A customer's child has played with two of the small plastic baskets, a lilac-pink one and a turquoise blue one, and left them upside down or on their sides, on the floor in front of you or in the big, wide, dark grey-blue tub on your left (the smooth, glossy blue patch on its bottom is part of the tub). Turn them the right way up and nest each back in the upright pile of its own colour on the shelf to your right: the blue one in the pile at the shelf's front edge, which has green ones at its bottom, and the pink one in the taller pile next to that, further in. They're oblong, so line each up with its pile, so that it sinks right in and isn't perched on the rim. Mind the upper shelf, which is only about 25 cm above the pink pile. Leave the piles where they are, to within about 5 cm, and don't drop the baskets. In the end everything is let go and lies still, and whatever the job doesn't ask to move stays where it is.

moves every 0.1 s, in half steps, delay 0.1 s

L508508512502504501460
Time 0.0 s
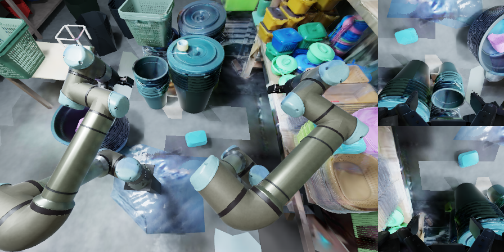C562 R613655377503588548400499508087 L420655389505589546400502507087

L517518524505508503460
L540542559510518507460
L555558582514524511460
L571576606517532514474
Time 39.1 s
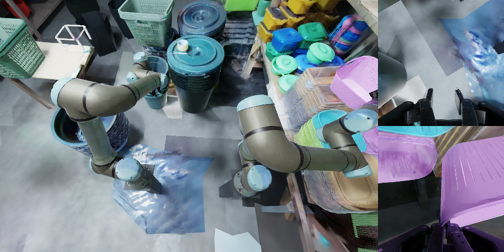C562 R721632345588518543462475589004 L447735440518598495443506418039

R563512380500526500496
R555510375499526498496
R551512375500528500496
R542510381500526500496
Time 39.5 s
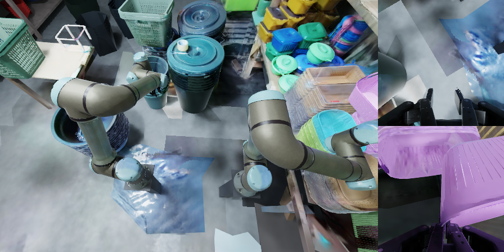C562 R731634323594518528477475594004 L447735440518598495443506418039

R536510394500522500496
R524504424500514500496
R516504447500510500496
R508502477
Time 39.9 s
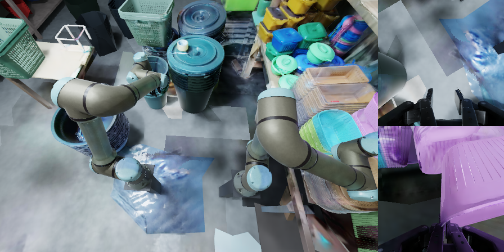C562 R736635308597519518487475596004 L447735440518598495443506418039

R505500488
hold
hold
R504516499499500502496
R508534498500500506496
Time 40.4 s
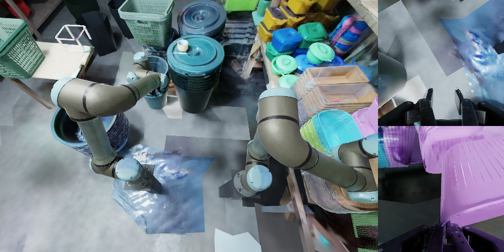C562 R736636307597519517488475596004 L447735440518598495443506418039

R516556499498500513496
R521566500499500519496
R530572502498500528496
R534570501498500530496
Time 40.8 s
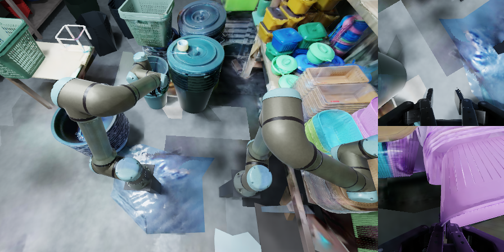C562 R739647307594529517491474596004 L447735440518598495443506418039

R532560503498500528496
R525552501500500521496
R515538502500500513496
R511530501500500506496
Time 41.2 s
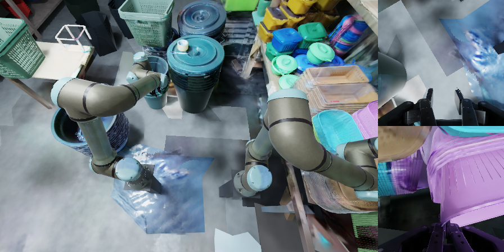C562 R744657307589543516495474596004 L447735440518598495443506418039

R507526502
R506528500
R504528499501500502496
R504524499
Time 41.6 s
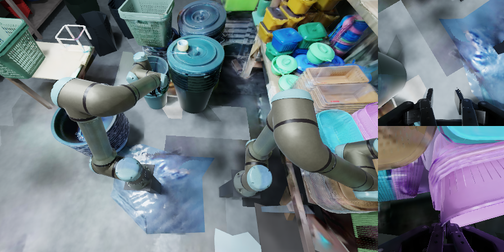C562 R745661307588544516495474596004 L447735440518598495443506418039

R502514499501500502526
R502508499500500500526
R500502500500500500526
R500502500500500500515
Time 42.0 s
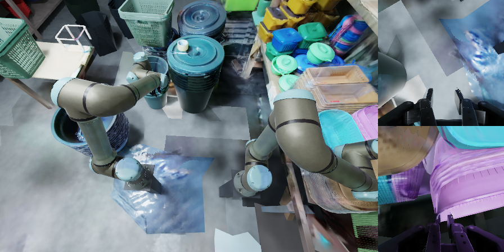C562 R746663307588544516495474596028 L447735440518598495443506418039

hold
hold
hold
hold
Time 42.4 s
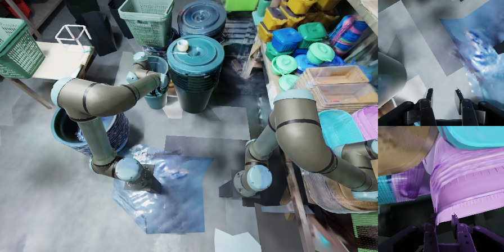C562 R746663307588544516495474596030 L447735440518598495443506418039

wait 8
R500482500
R500464500
R497432511500498500500
R494416523500496500500
R478430575500486500500
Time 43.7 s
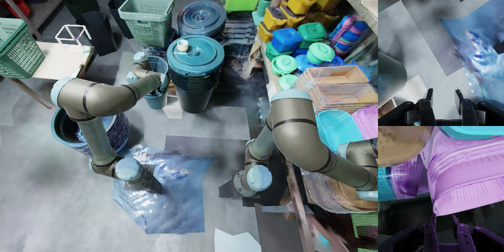C562 R745654309588545517495473596030 L447735440518598495443506418039

R466456618499478498500
R447480653499470498500
R441480655499468498500
R432482651500468500500
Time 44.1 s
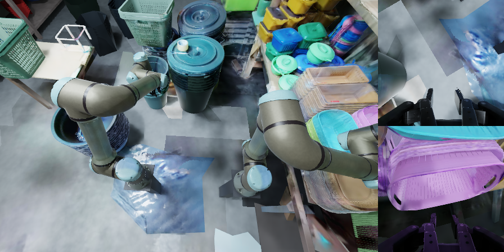C562 R737648332584545531479474594030 L447735440518598495443506418039

R427484649500468500500
R417482643499470498500
R412482640499470498500
R402484635500470500500
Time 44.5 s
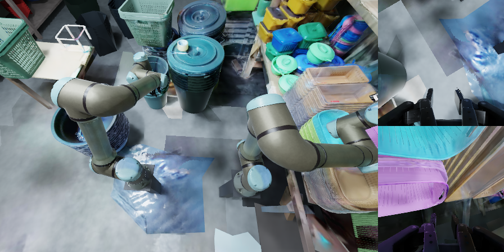C562 R723646359577545546461474589030 L447735440518598495443506418039

R399486632500468500500
R391482626500468500500
R385484621499468498500
R379482613499468498500
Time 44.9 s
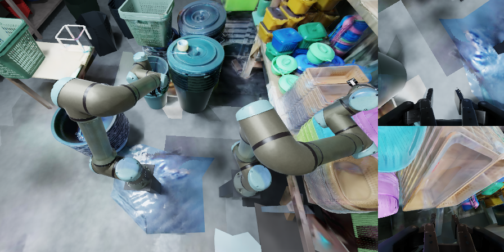C562 R704644381566545560445474579030 L447735440518598495443506418039

R373484608499468498500
R370486598500468500500
R369484593500470500500
R386484573502474499500
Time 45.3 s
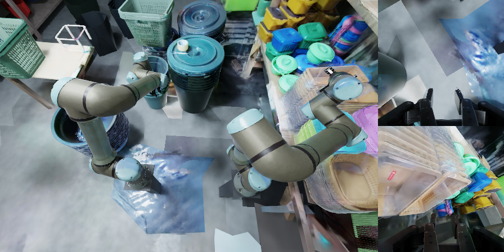C562 R681642400553545572431474567030 L447735440518598495443506418039

R400488558500478500500
R435490534500486500500
R453494524500490500500
R482494509
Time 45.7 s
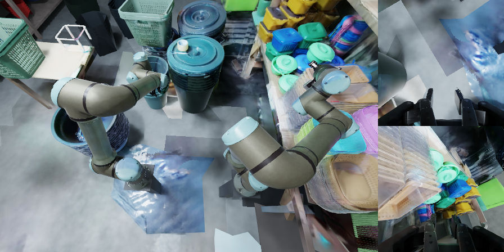C562 R668641408544545577424474559030 L447735440518598495443506418039

R491494505
hold
hold
hold
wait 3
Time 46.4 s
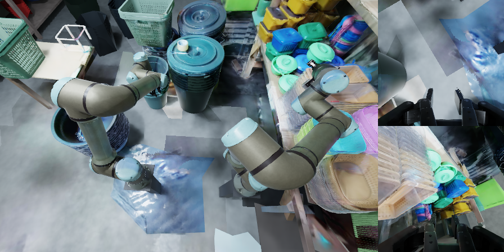C562 R666640409544545578423474559030 L447735440518598495443506418039

hold
hold
hold
hold
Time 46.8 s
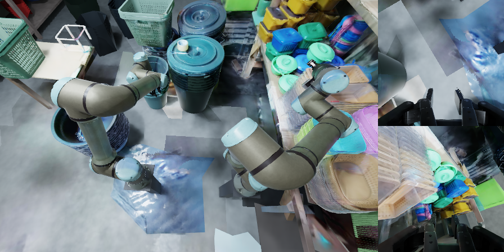C562 R666640409544545578423474559029 L447735440518598495443506418039

hold
hold
hold
hold
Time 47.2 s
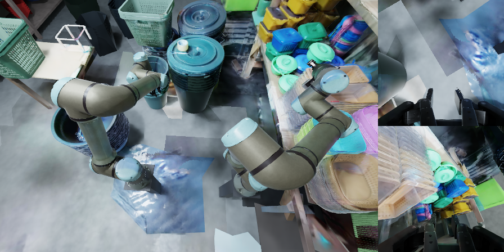C562 R666640409544545578423474559029 L447735440518598495443506418039

done
